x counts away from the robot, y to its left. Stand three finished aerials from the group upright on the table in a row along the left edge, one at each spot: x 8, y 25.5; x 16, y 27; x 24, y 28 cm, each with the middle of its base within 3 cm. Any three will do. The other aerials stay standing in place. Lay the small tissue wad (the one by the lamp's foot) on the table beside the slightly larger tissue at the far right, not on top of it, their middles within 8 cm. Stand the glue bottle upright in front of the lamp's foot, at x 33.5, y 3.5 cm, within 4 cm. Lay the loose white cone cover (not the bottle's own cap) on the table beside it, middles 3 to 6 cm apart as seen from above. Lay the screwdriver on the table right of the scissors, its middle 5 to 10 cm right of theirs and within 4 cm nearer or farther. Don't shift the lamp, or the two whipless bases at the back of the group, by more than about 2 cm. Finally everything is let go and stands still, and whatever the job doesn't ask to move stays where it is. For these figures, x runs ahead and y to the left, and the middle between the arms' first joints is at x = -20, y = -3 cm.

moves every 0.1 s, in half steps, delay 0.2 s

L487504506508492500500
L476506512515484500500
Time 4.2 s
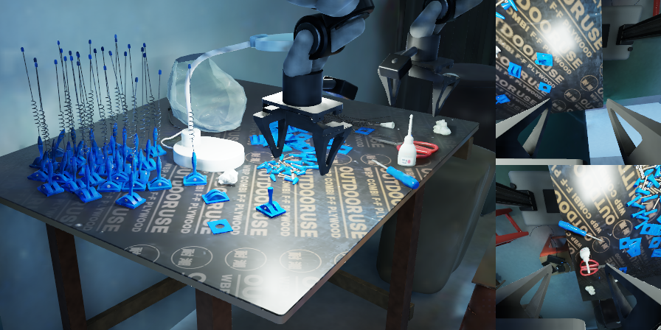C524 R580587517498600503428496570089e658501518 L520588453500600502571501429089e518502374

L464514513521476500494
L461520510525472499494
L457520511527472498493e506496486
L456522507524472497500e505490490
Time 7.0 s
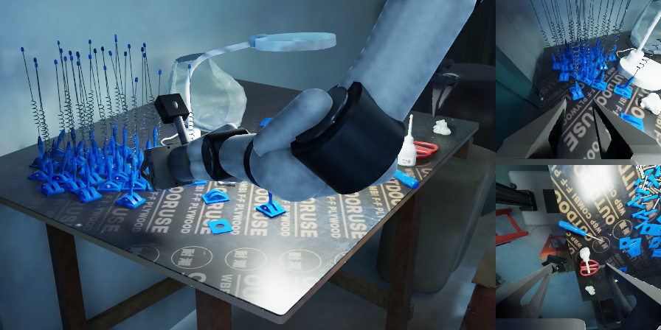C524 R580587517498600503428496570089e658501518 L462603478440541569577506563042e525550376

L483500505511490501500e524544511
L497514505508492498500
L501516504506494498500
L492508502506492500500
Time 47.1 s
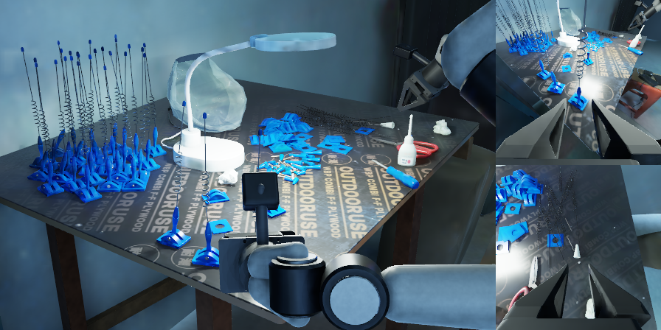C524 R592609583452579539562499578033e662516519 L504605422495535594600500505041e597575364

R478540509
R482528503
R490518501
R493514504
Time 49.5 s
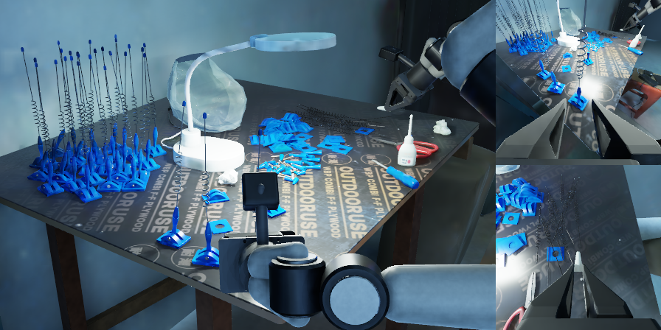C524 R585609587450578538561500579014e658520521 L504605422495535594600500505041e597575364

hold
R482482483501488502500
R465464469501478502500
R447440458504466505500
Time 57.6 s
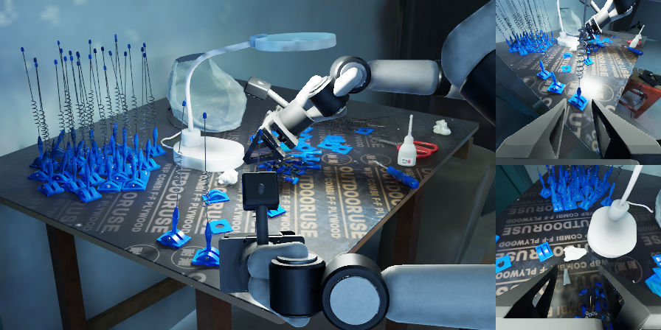C524 R501607511427567515519499598068e617562502 L504605422495535594600500505041e597575364

R500500494
R500500494
R501500496
hold
hold
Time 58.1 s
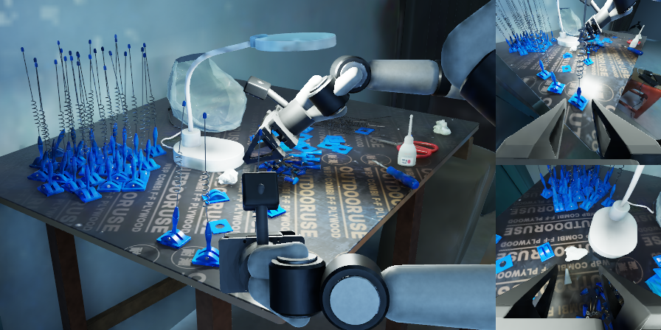C524 R501607511427567514518499598068e617562502 L504605422495535594600500505041e597575364

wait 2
R484518501
R469536501
R458548505
R454544506e453514462
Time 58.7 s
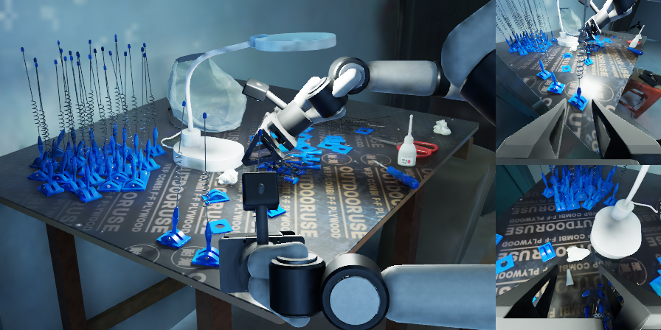C524 R498612510427568513518500598068e614563500 L504605422495535594600500505041e597575364

R460526506e462514464
R471518503
R482514503
R488516510
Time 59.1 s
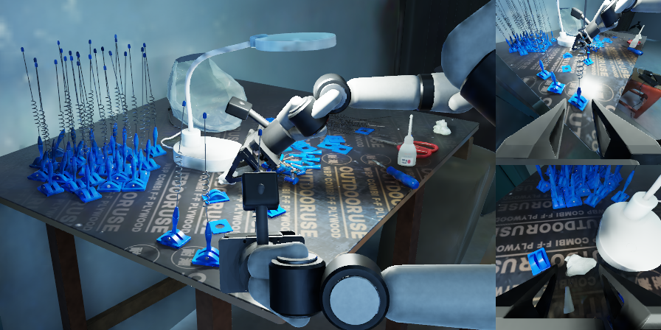C524 R492618509427567512517500599068e607564495 L504605422495535594600500505041e597575364

R491504511501502502495
R495498510500502500495e497506490
R499498511502502499490e500508492
R499500504500502500490
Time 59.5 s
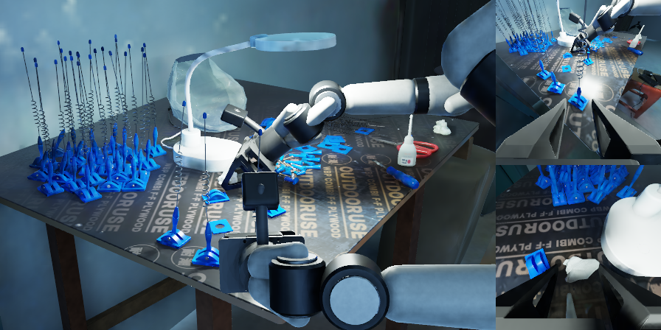C524 R490619510427567513517500599064e606564494 L504605422495535594600500505041e597575364

R498500501501500502490
R499498503501500502490
R501500504500500500490
R499498504500500500490
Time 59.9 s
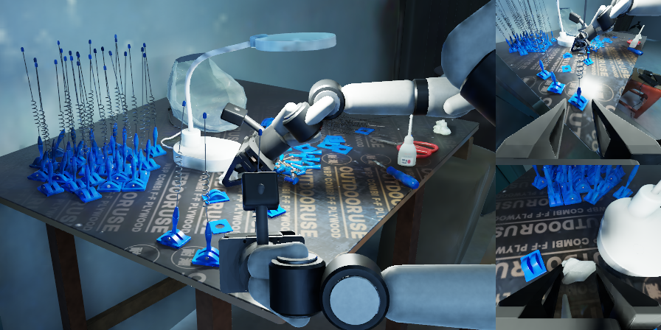C524 R491620511427567513518500598050e606565493 L504605422495535594600500505041e597575364

R499498503502500499495
R499498503502500499495
R504486501500500500495
R506472500500500500505
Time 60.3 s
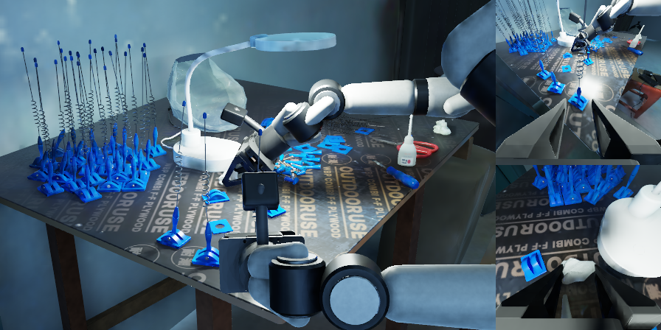C524 R491620511427567513518500598050e606565494 L504605422495535594600500505041e597575364

R510452497
R520448502e520514498
R516468503e515514493
R509494501
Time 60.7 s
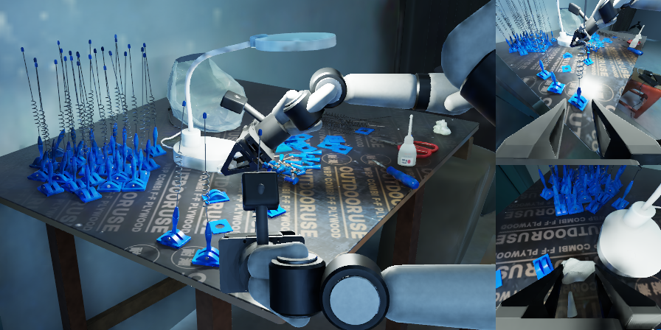C524 R491610510427567512517500599050e607566494 L504605422495535594600500505041e597575364

R506510498
R504506499
R503506501
R503506501
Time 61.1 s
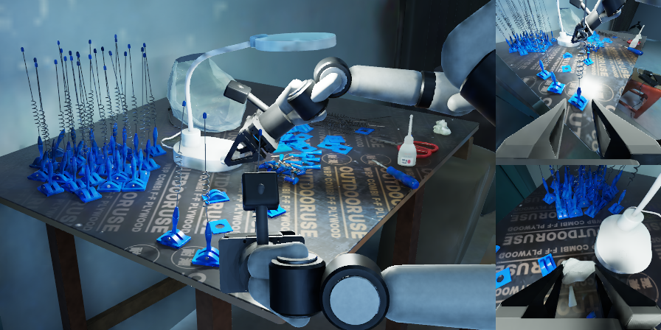C524 R492609510426566513517500599050e610567494 L504605422495535594600500505041e597575364

R503504501
R503504501
hold
R525498519500504500500
R549494537
R546494534
R546496534500504500500e539518496
R552492532498504501500e544522493
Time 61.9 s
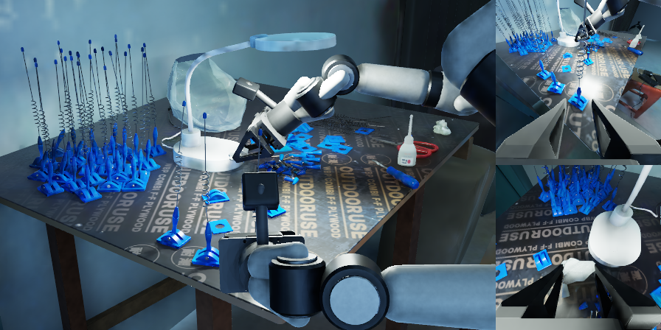C524 R499609516427567516519498598050e615568495 L504605422495535594600500505041e597575364

R559486540501506502500
R545496530
R546494528
R553486528
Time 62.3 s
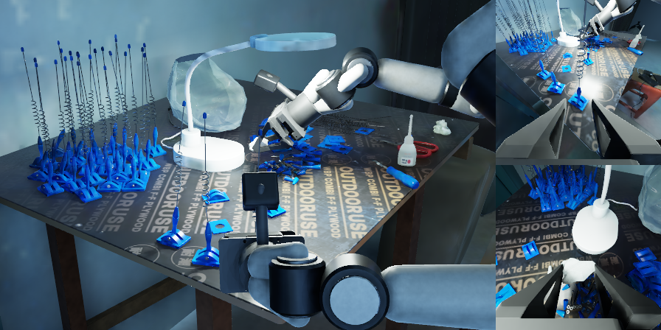C524 R508607523428567518523498597050e623571495 L504605422495535594600500505041e597575364

R559476540499502503500e551506503
R547488531e535508498
R545488515500498500500
R551478516500494500500
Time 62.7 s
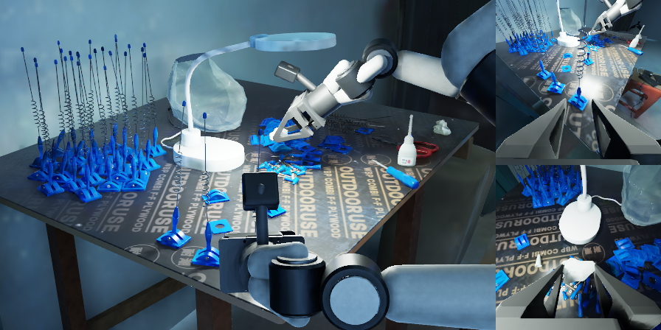C524 R519604530428567518524500597050e633570498 L504605422495535594600500505041e597575364

R563468529500494500500
R546478521
R559468513500490500500
R583450518498484501500
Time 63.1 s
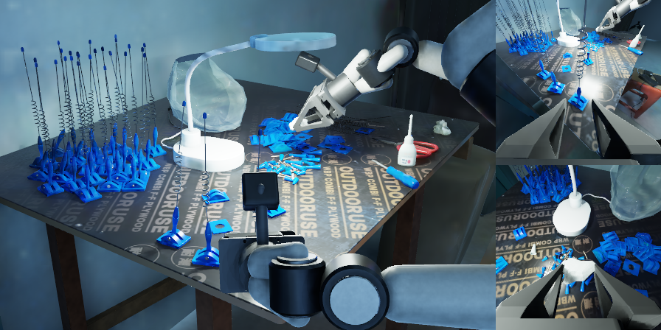C524 R529600535428567517522498598050e642568500 L504605422495535594600500505041e597575364

R588446527502486499500
R574464523501490497500
R563476506497488497500
R542482500497490499500
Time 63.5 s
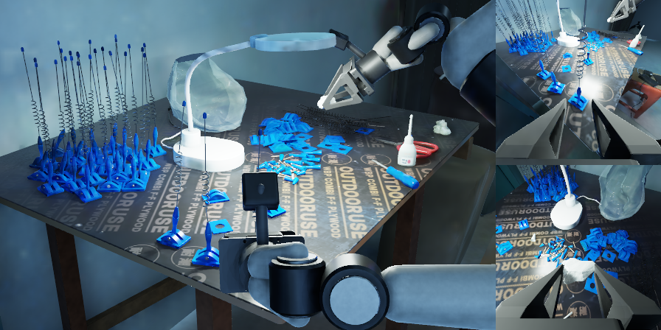C524 R544590541426567511514499599050e655562504 L504605422495535594600500505041e597575364

R543484516
R548484519498498501500e545468505
R559484528e551462503
R541488519
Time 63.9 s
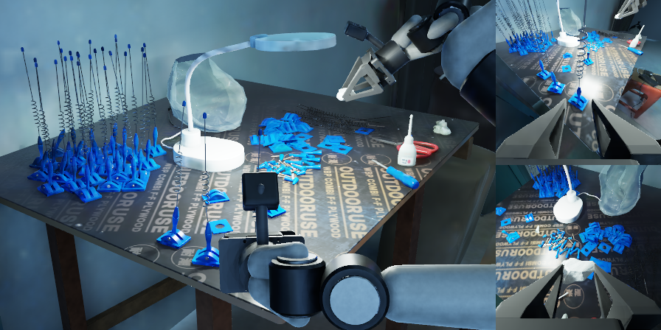C524 R554587544426567507511501599050e663558504 L504605422495535594600500505041e597575364

R539500517499502498500
R543502524497504499500
R553500542499508498500
R536502527
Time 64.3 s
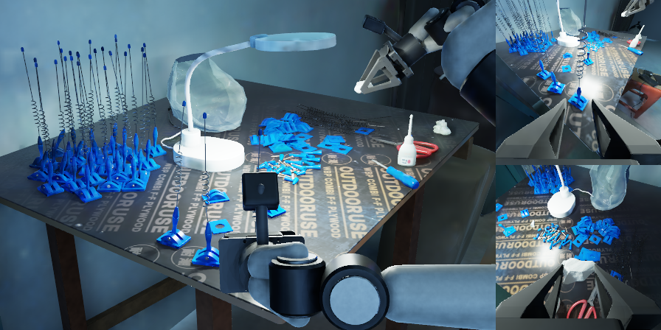C524 R563585551428568510514499599050e670554503 L504605422495535594600500505041e597575364

R537510526497506499500
R542506535498508501500
R555508550499512498500
R537508530497508499500
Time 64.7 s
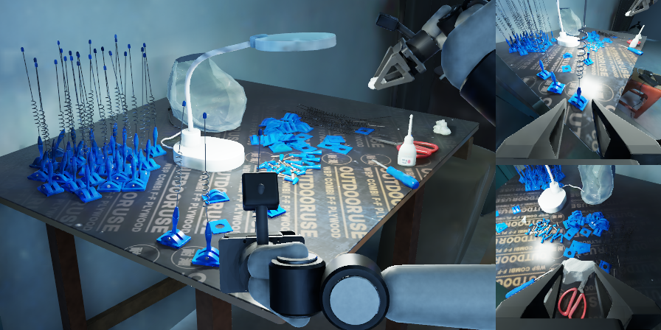C524 R574586560430569515520499598050e674553501 L504605422495535594600500505041e597575364

R534510529498508501500
R541512538498508501500e513490496
R553516550499512498500e513490496
R537512530499508498500
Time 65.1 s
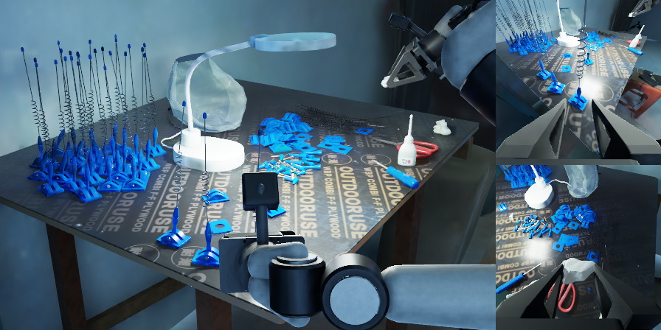C524 R581587567431570519526500597050e676553499 L504605422495535594600500505041e597575364

R532518528500506500500
R536528535500508500500
R552538547499512498500
R532526528500506500500
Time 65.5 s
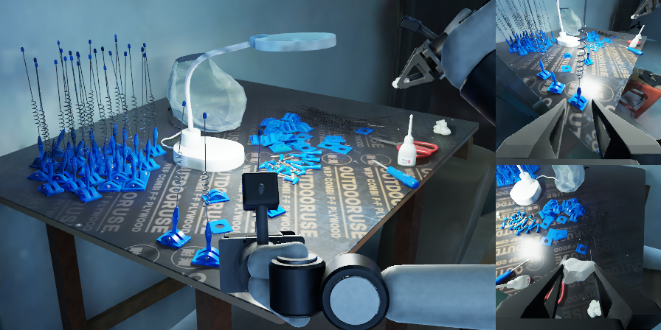C524 R591592576433571523533500594050e677552498 L504605422495535594600500505041e597575364

R527532525501506502500
R530542528501506502500
R540556536500510500500
R525538521500506500500
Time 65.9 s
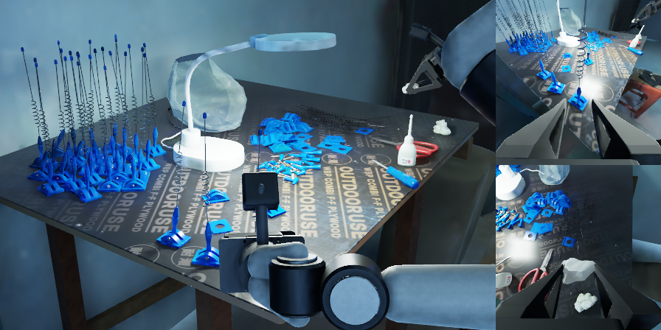C524 R597598582435571527537499593050e678553498 L504605422495535594600500505041e597575364

R519536519500506500500
R516536524503506501500
R520542523501506502500
R514532519
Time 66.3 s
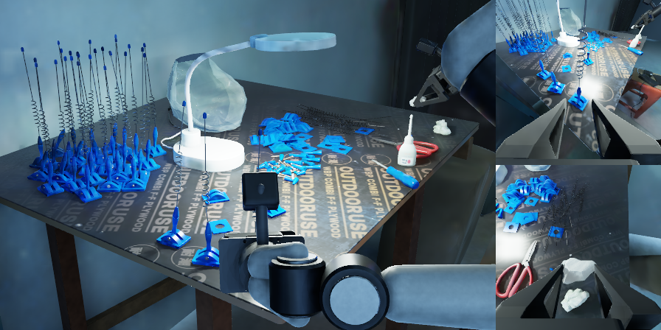C524 R603607586436572529541500591050e677553498 L504605422495535594600500505041e597575364

R507516515503502501500
R499512511
R495516504
R496516501
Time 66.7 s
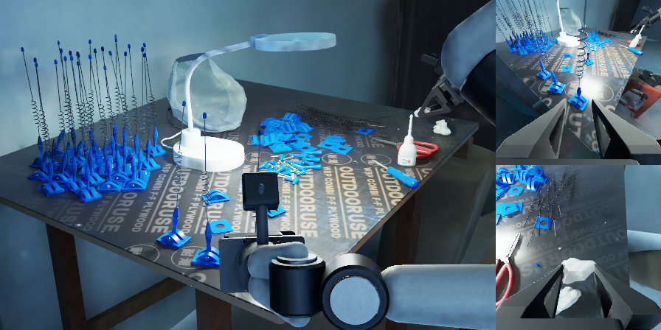C524 R606613589437572531543500590050e675554498 L504605422495535594600500505041e597575364

R495512504
R495508504
R495506504
R494508502
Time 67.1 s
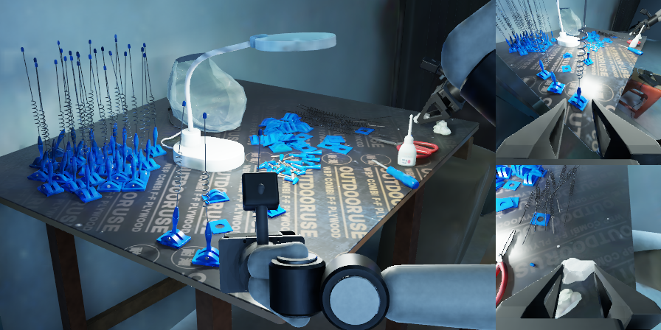C524 R606617589437572530543500590050e674555499 L504605422495535594600500505041e597575364

R494510502
R495506504
R495500504
R497498503
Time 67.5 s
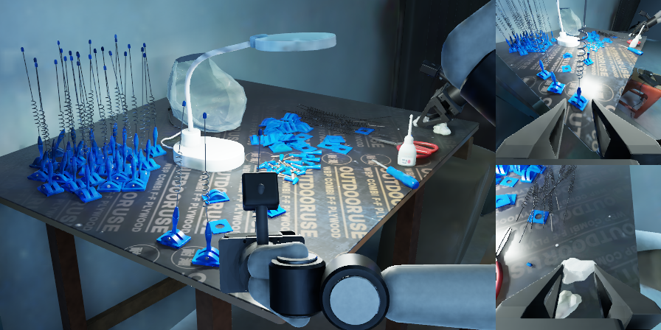C524 R606619589437572530543500590049e674556499 L504605422495535594600500505041e597575364

R496498501
R496498501
R496498501
hold
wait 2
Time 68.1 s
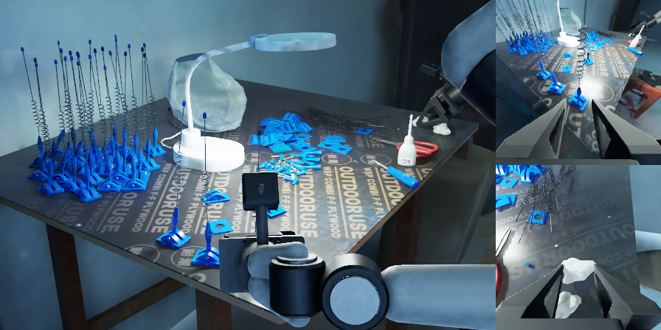C524 R605618589437571531543500590049e674556499 L504605422495535594600500505041e597575364

R498500501500502500522
R498500501500502500522
R497500499500500500515
hold
hold
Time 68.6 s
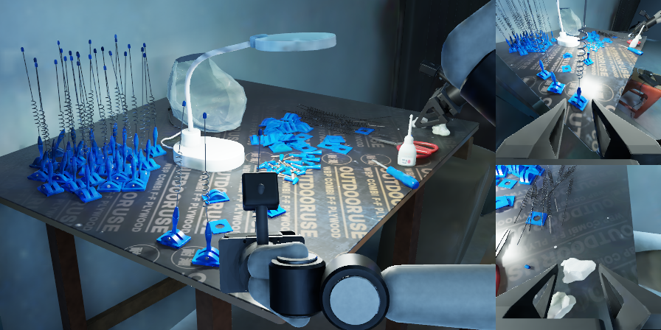C524 R605618589437571531544499590069e674556499 L504605422495535594600500505041e597575364

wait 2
R507474496
R515446493
R511428469499494504500
R504428446499488504500
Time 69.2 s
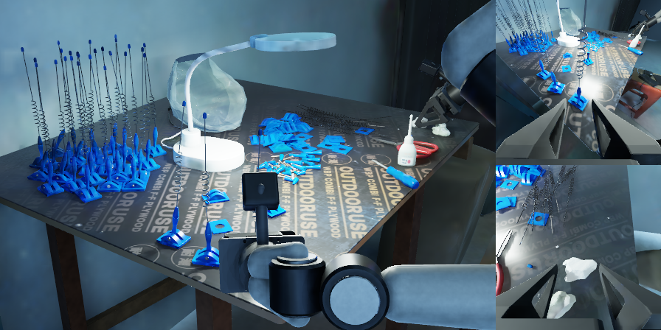C524 R607614588437571532545499589069e676556497 L504605422495535594600500505041e597575364

R490470421497484505495
R483506413495484506495
R480516414496484508495
R480504422499484511494
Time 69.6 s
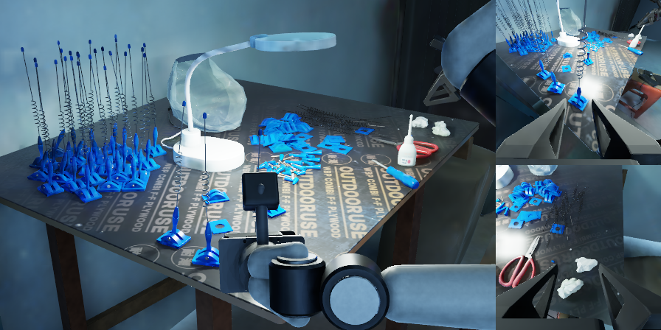C524 R605605575432568526535500594065e682556489 L504605422495535594600500505041e597575364

R477498427501484510495
R479500425500484508500e506526446
R479500425500484508494e503528442
R480498429503484510495
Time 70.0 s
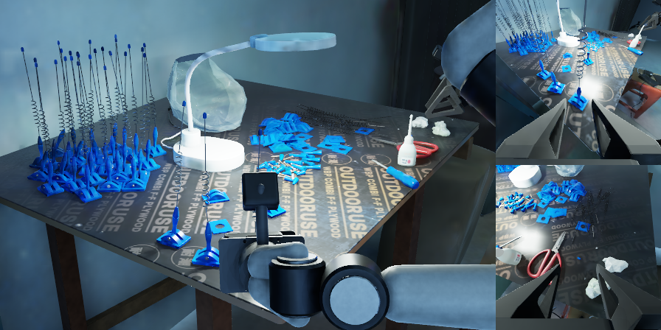C524 R601605562426564519525501597060e685558481 L504605422495535594600500505041e597575364

R481498431502484508500
R481500426502484508495
R481498426502484508495e502516445
R483498432500486506500e496520447
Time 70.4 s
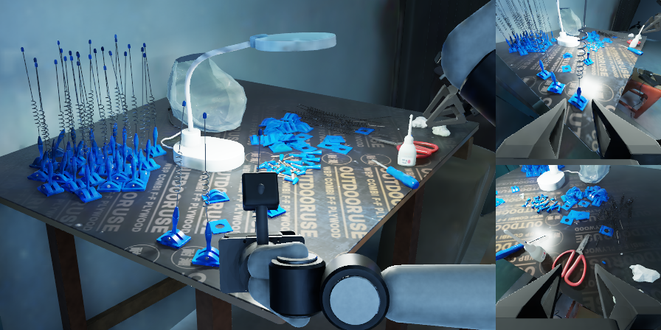C524 R596605549420560512515501599053e686561471 L504605422495535594600500505041e597575364

R489498457500492506500
R489498466501492504495
R491500463501492504495
R488498460499490504500e495510470
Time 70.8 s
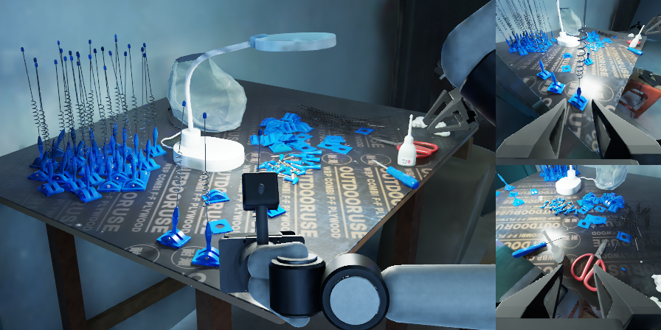C524 R594604539418557506508500600047e686564463 L504605422495535594600500505041e597575364

R492500467499492504500e491514469
R493498477
R492496481501496502500
R494500481
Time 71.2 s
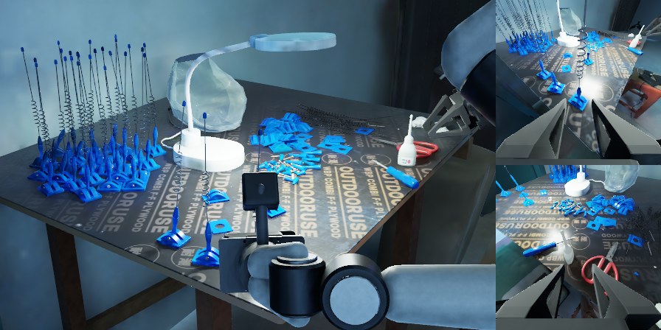C524 R593604534416555503504500600045e686565460 L504605422495535594600500505041e597575364

R495498483501496502500e492510480
R495498483e488514476
R495496485501496504500
R494496487
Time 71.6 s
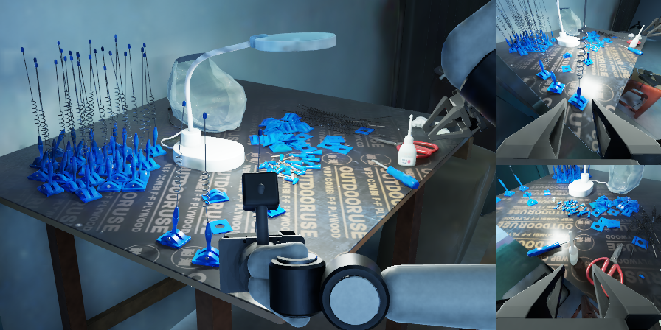C524 R592605531416555502502501600045e685566458 L504605422495535594600500505041e597575364

R497498490
R498500492
R499498496
hold
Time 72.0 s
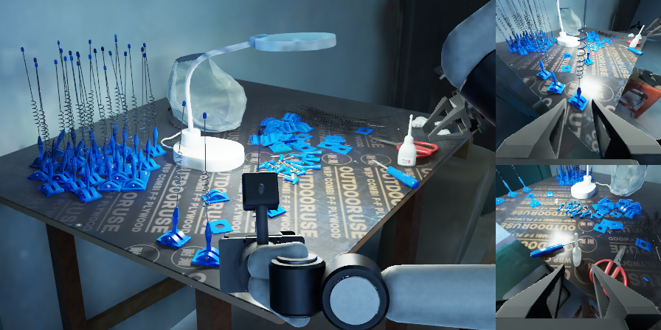C524 R591605530416554501501500600045e685566456 L504605422495535594600500505041e597575364

hold
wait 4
R487514500
R472528498
R461536502
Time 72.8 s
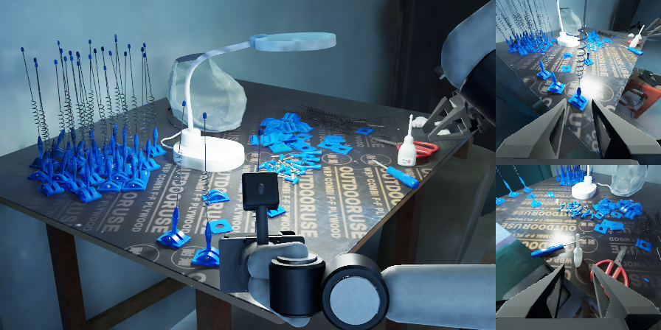C524 R589606528415553500500500600045e684567457 L504605422495535594600500505041e597575364

R464540511
R468532510
R476526510e481514519
R487514512502500499495e486510509
